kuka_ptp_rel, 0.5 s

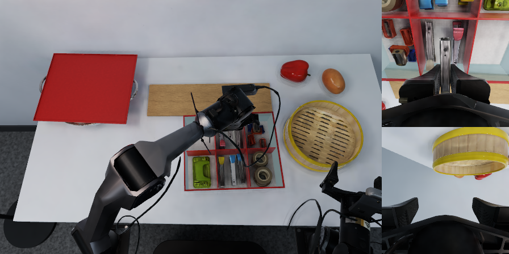R joints -24 1 1 9 20 -9, 169 -360 155, 89 -35 -29, 37 93 -1, 98. L joints -51 124 -109 9 70 -56, 328 -53 102, 20 -1 -98, -5 100 -2, 12. Camera 10 15 854, 38 6 -92, 2 -100 -5

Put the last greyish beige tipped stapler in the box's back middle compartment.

R: GRIP(99.0)
L: PTP_REL {A1 0.25, A2 -0.53, A3 0.84, A4 -0.37, A5 -0.57, A6 -0.03}
L: GRIP(0.0)
